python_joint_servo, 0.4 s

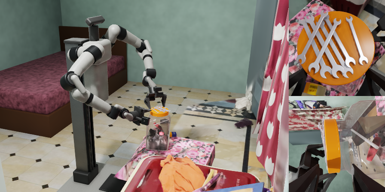R joints -12 71 -52 -114 121 13 -30, 378 -93 233, 55 82 -15, -8 -12 -99, 47. L joints -50 47 -79 -112 56 25 9, 396 7 238, 39 -54 -75, -81 -58 0, 87. Camera 929 -1646 950, -33 88 -34, 94 35 0
right.servo_j([-0.208, 1.247, -0.911, -1.984, 2.110, 0.223, -0.521])
right.gripper.move(0.047)
left.servo_j([-0.869, 0.814, -1.375, -1.956, 0.985, 0.439, 0.149])
left.gripper.move(0.087)

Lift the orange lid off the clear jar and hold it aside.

right.servo_j([-0.221, 1.219, -0.907, -1.979, 2.118, 0.223, -0.492])
left.servo_j([-0.869, 0.813, -1.375, -1.956, 0.986, 0.438, 0.150])
left.gripper.move(0.074)
